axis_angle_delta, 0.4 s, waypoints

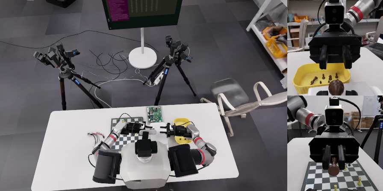R 260 -153 240, 13 99 0, 99 -13 0, 30. L 270 -69 239, -13 -99 0, -99 13 1, 15. Camera -90 7 1497, 48 -2 -88, -6 -100 -1

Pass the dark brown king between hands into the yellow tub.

right position: 0.6 5.3 0.0; rotation: -0.47 -0.12 0.88 0.1; gripper: 3.0
left position: 0.0 -0.1 0.1; rotation: 0.74 -0.40 -0.54 0.1; gripper: 0.0
